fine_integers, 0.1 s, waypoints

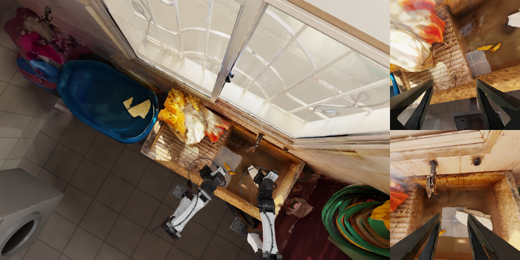R 393 -91 387, 66 6 -75, 0 -100 -8, 49. L 238 201 389, 41 10 -91, -35 -90 -26, 77. Camera 330 362 1678, 6 3 -100, 49 -87 0
39311,-9085,38659,-28680,485,-10787,4886,23796,20143,38925,-28354,5936,-5745,7692

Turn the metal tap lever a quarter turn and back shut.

42018,-5749,37765,-29365,2414,-10757,4206,24068,22862,42580,-28522,5161,-7397,8826
